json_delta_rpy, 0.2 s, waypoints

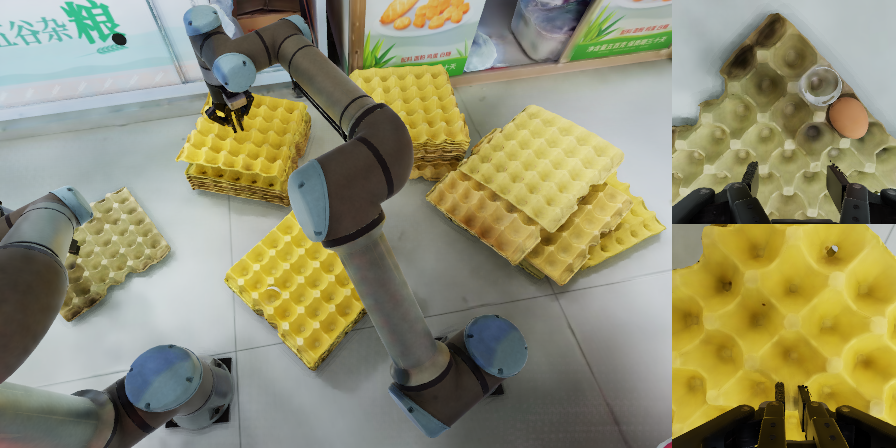R 651 209 156, 0 1 -100, -49 87 1, 14. L 337 627 110, 20 -4 -98, 16 99 0, 62. Camera -143 -6 962, 50 -3 -87, -9 -100 -1

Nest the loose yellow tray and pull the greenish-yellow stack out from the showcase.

{"right": {"position": {"x": 0.0, "y": 0.0, "z": -14.0}, "rotation": {"roll": -0.2, "pitch": 0.2, "yaw": 0.1}, "grip": 0.15}, "left": {"position": {"x": 0.1, "y": 0.0, "z": 0.4}, "rotation": {"roll": 0.0, "pitch": -0.1, "yaw": -0.1}}}
